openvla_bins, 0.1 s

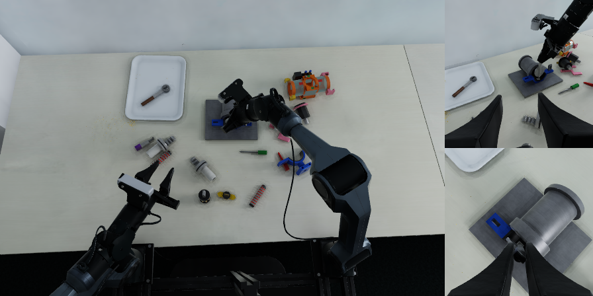R 36 -107 971, -36 -4 93, 72 -65 25, 12. L -153 55 807, 42 -75 51, 90 41 -13, 43. Camera 993, 1 -34 -94

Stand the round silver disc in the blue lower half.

128 129 130 129 128 130 0 128 128 128 128 128 128 107
